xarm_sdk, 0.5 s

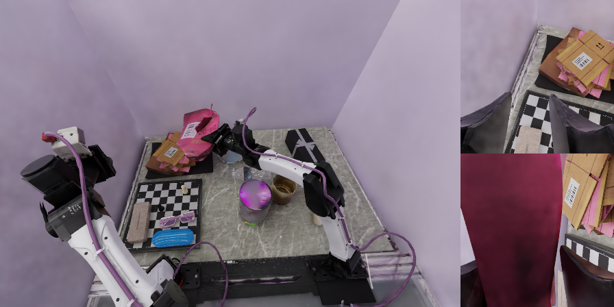R 466 162 234, 65 73 -20, 1 -28 -96, 53. L 269 459 386, 93 27 -25, 28 -96 0, 40. Camera -82 72 826, 63 -1 -78, -5 -100 -3
right.set_servo_cartesian([465.6, 162.4, 233.6, -101.9, -11.0, -39.1])
right.set_gripper_position(509)
left.set_servo_cartesian([268.5, 459.0, 385.7, 179.6, -75.4, 16.9])
left.set_gripper_position(382)

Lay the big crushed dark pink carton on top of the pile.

right.set_servo_cartesian([477.4, 239.1, 231.4, -95.9, -1.5, -36.5])
right.set_gripper_position(413)
left.set_servo_cartesian([268.5, 458.9, 385.7, 179.2, -75.3, 17.3])
left.set_gripper_position(385)
